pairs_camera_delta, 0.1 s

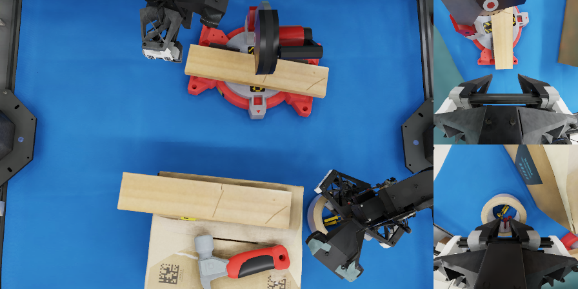R 240 126 725, -2 24 97, -76 -64 14, 20. L -64 -192 715, 23 29 93, -21 95 -25, 67. Camera 784, 1 -23 -97

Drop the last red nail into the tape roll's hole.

R: position x=+5 y=-2 z=+3 rotation rx=+0.3 ry=+0.6 rz=+0.3 grip=-1 | L: position x=+3 y=-8 z=-19 rotation rx=+0.6 ry=+1.6 rz=-0.9 grip=+1
